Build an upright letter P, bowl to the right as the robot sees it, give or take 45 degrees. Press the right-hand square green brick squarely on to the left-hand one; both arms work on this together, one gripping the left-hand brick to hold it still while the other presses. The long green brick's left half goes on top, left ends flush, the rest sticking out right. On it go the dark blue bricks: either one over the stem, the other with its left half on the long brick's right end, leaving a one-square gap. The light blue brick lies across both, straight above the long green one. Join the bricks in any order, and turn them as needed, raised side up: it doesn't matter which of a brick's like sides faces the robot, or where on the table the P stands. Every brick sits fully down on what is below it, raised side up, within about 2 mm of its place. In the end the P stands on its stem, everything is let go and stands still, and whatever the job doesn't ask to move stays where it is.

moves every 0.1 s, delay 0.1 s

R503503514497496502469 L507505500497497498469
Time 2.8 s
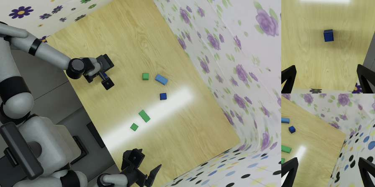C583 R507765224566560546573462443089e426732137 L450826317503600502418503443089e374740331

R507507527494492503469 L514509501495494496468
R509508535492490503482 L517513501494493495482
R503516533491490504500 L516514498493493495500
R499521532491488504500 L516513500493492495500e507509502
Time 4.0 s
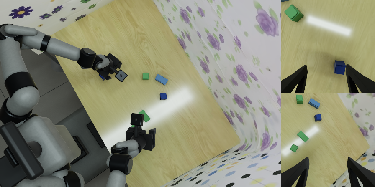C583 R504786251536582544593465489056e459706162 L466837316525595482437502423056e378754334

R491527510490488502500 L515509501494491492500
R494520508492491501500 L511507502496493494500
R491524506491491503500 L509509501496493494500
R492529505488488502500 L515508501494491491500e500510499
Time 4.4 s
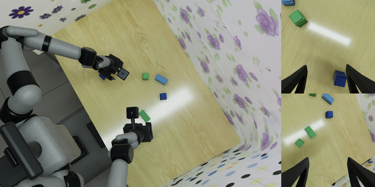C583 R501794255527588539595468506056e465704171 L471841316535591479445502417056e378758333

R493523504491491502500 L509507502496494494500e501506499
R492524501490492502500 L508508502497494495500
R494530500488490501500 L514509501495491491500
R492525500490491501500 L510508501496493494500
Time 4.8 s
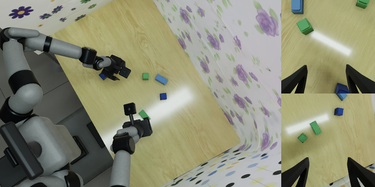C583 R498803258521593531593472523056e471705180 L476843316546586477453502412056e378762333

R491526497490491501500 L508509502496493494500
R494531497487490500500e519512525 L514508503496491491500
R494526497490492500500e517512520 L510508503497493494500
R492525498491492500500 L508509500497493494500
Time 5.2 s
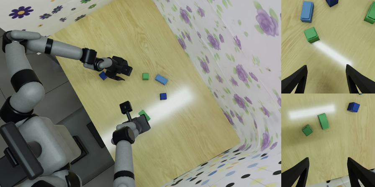C583 R495815257516597519589477539056e477708190 L480847316556580478461501408056e377767332

R495529497488490499500 L515507503497491490500
R494526496489492500500 L510507503497493493500
R493527495490492499500 L508510501497493494500
R497532493488490498500 L514508504497491491500
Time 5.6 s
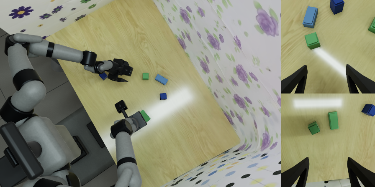C583 R492824257515599509584483552056e482712200 L484850315565573480470501405056e377773331

R496529493490492499500 L511508502497493493500
R494528494490492498500e512522521 L509510501498493494500
R498532493489491496500e512528524 L513509504499492491500
R496532493490492498500 L512509503498493492500
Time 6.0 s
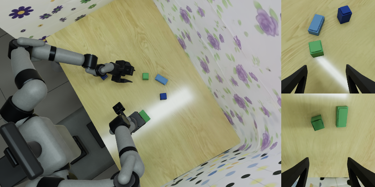C583 R491836255518598497577488563056e486719209 L489853315575565484479500402056e377780328

R494531493490492498500 L510511503499493494500
R499533491490492496500 L512510506500492492500
R498534492490492496500 L512510504499493492500
R497522495494495498500e505525511 L506509503499495496500
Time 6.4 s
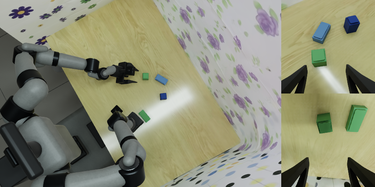C583 R490849252522597486569495572056e489730218 L494857315582556489487500401056e379788325

R499517499496496498500e505523505 L506506504500496496500
R501518496496498498500 L507505506501495495500
R501518495496498498500 L505507505501495496500
R500514497496497498500 L504507503500497497500
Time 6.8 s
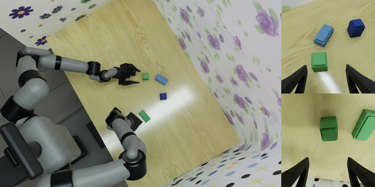C583 R489857251525595481565498576056e491739222 L496860315585551493492499400056e380793321

R501511498497497498500 L504504506501497497500e499512491
R502509498498498498500e502514500 L503503506501497497500e498512492
R501508497498499498500e503513497 L501504501
R500507498498500499500 L501504499
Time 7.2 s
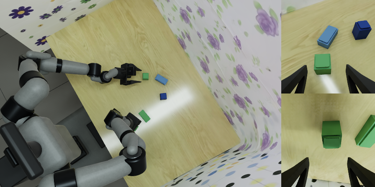C583 R489861251528594479562499578056e491744224 L498861316587549497496500400056e380797319

R503505498 L502503503500499499500
R504504499498499499500 L502502503500498498500
R501505499 L501502502
R501504499499498499500e502509497 L500502504
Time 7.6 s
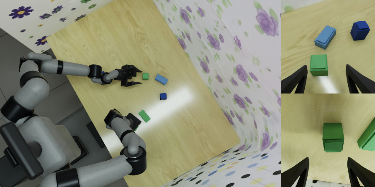C583 R489863250528593478562500578056e491746224 L499863315588547497497499400056e380799317

R501503498e503508495 L500501505e497506495
R500501498 L500500505e497506495
R501500498
R501499498
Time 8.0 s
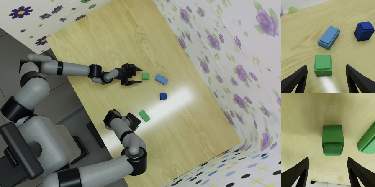C583 R489865251529593478560500580056e491748224 L499863317588547499499500400056e380800316

R501499498
hold
hold
hold
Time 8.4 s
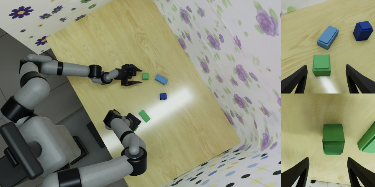C583 R489864250529593478561500580056e491749224 L499863316588547498498500400056e380801316

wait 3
R502504504500499500500 L503505506
R503508508500497500500 L505511510
R503513507 L507517508
R498515504 L510515502
R498514500 L511512498
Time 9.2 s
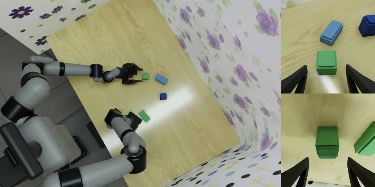C583 R490867252530593478560500580056e491750225 L500868319588548498498500400056e382803314

R499508501 L507505500
R499507502e502510496 L505505502
R499507502e502512495 L505506502
R499507499 L505507501
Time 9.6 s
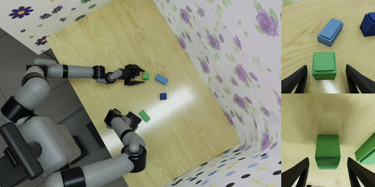C583 R490871252530593479558500581056e491754225 L502872318588547498498499400056e385805312

R501506497 L505504500
R502505500 L504503501
R502504501 L504503502
R501504501 L504504502
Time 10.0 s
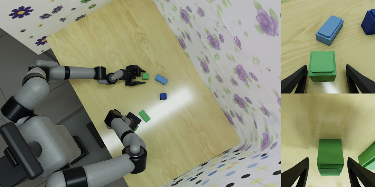C583 R490872251529593478559501581056e491756224 L504874318588547497498499400056e387807310

R501505501 L504504502
R501504501e501507497 L504501501
R500502501e501505497 L502499502
L502498502
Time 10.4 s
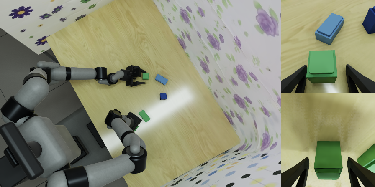C583 R490874252530593478558500581056e491758224 L504876318588547497498499400056e388807309

L501499502
L501499502
L502498502
L501499502
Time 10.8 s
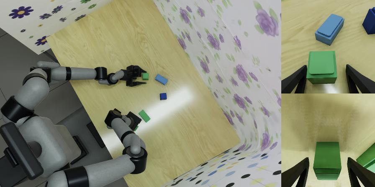C583 R490874252530593479559500581056e491758224 L504876318588547497498499400056e389807310

hold
hold
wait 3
R500500500500500500463 L501499502500499499462
R500500500500500500463 L502498504500499499462
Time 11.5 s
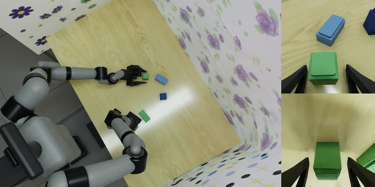C583 R490874252529593479559500581049e491758224 L505875318588547498498499400049e389807310

R500500500500500500477 L501499503500500500477
R500500500500500500488 L500500501500500501488
R500500500500500500488 L500500500500500500488
R500500500500500500488 L500500500500500500489
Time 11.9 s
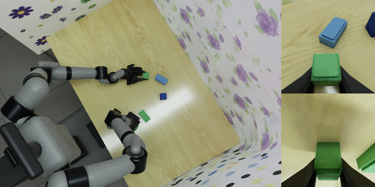C583 R490874252529593479559500581031e491758224 L505875319589546498498500400031e389807310

R500496500 L499497499
R500492500 L499493499
R498488503500492500490 L494488491500506500490
R499485506500484499490 L485490485500511501490
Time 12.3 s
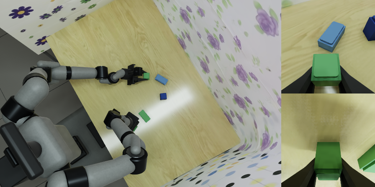C583 R489872252529593479557501582031e491757224 L506872318589545497497500400031e388806311

R496487508500480500490 L481494482500514501490
R492488514501480501490e497484505 L482496482499515501490
R492490513501480500490e498487503 L483497482500515500490
R491493509501480501490 L485497482500515500490
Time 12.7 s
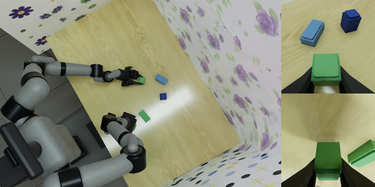C583 R487868254535593487534500594031e490750226 L499870311586546480478499402031e383802315

R493494506500480500490 L485500482500515501490
R493493511500480500490 L485500483500515500490
R492493513500479501490 L486499484501514500490
R493493511500479501490e497488501 L485501484501514500490
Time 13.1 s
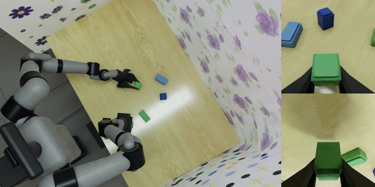C583 R484866256536593497507501600031e489745228 L494869304581546463459499409031e381799318

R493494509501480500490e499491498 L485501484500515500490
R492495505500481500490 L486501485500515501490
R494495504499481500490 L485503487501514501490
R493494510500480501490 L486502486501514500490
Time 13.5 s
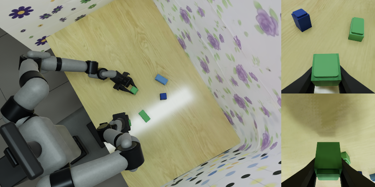C583 R481864258535593507478501598031e488741228 L489869298572545447441499419031e381797319

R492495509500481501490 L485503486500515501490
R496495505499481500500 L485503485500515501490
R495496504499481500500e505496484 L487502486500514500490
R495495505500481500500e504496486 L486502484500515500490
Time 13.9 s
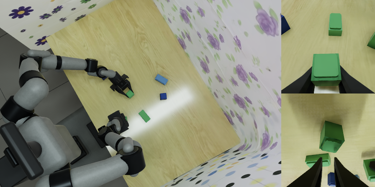C583 R477863262530594518450500587017e489739225 L484869293559546434426499433031e382796320

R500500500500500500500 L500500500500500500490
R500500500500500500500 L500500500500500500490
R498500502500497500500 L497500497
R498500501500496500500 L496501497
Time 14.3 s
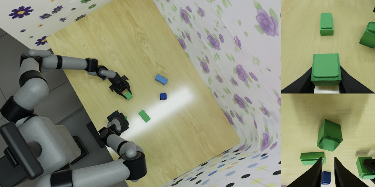C583 R477862263529593520444500583017e490739221 L482870291555546430421500438031e382796320

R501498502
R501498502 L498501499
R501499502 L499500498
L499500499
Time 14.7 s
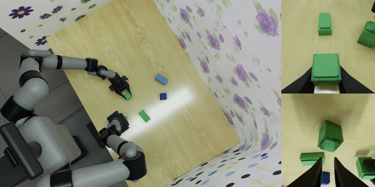C583 R477862262529593521443500582017e490739221 L482870291554546430421500439031e382796320

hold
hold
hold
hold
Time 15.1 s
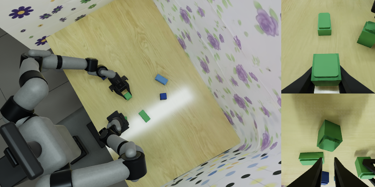C583 R477862263529593521442500581017e490739221 L481870291554546430421499439031e382796320

R500498500500492500540
R500497501500484500540
R502496501500482499525
R504496500500483499506
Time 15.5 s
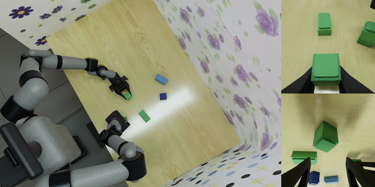C583 R475862264524594526429499570054e490737220 L481870291554546429421499439031e382796320

R503497501500483500500e503496487
R503498501501483500500e502497489
R504499503502483500500
R501502501500482500500
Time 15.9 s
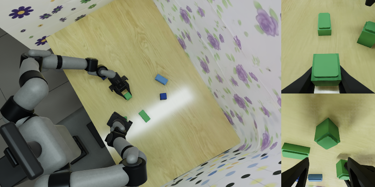C583 R475861264517593532413499549057e491736217 L481870291554546429421499439031e382796320

R502503500500482499500
R500502501501482499500e502503494
R500503500500482500500
R500503500500483501500
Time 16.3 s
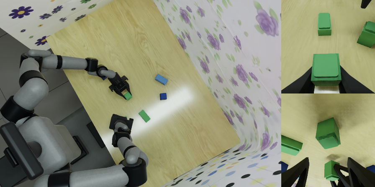C583 R476861264508593536403500523057e491735216 L481870291554546429421499439031e382796320

R500503501501482500500e502505497
R498504500500481500500e503506495
R498504501500482501500
R500504501501483500500
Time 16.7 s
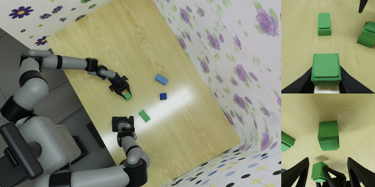C583 R476862264498593537400500495057e491736216 L481870291554546429421499439031e382796320

R499504500501490500500
R497502501e502505495
R497500502e503504494
R498500501
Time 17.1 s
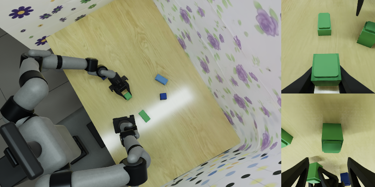C583 R476863264494593537402501482057e491737217 L481870291554546429421499439031e382796320

R498501500
R497501500
R497501500
hold
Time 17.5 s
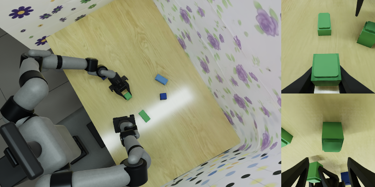C583 R476863264493593537402500482057e492738216 L481870291554546429421499439031e382796320

hold
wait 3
R500506500
R499513499
R500516499
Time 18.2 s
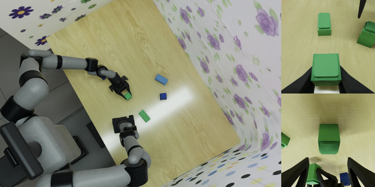C583 R475865263493593537401499483057e492739216 L481870291554546429421499439031e382796320

R501513502e506519488
R500511502500500499500e507518484
R503507499
R503508494
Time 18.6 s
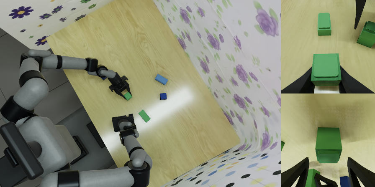C583 R474869265492592538402499482057e494745213 L481870291554546429421499439031e382796320

R502507499
R503508499e504514487
R502508500e504516483
R502507497500502500500
